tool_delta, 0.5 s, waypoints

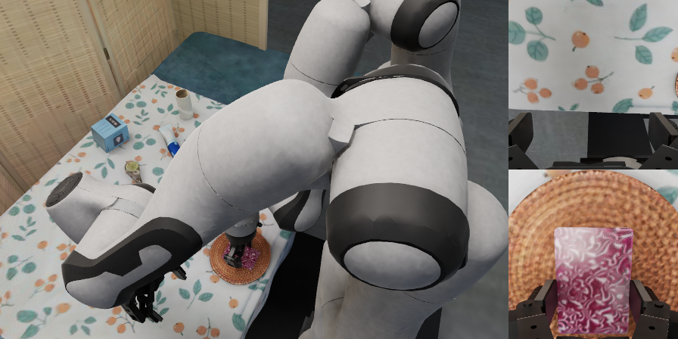R -29 899 435, 2 100 -2, 41 1 91, 52. L -170 768 275, 34 93 -16, 40 1 91, 85. Camera 926, 0 79 62, 100 0 0

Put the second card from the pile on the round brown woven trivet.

R508500502499503500490 L500500500500500500501
